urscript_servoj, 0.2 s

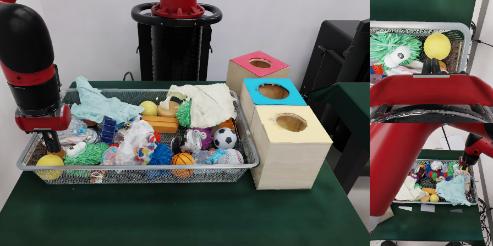R joints -34 -15 -7 65 9 41 58, 678 -313 74, 1 0 -100, 0 -100 0, 0. Camera 1177 -68 521, -79 8 -61, 7 100 4
servoj([-0.5919, -0.2603, -0.1140, 1.1403, 0.1501, 0.7098, 1.0106])
rq_move(255)

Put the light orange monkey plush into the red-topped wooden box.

servoj([-0.6002, -0.2878, -0.1084, 1.2076, 0.1454, 0.6720, 1.0017])
rq_move(252)
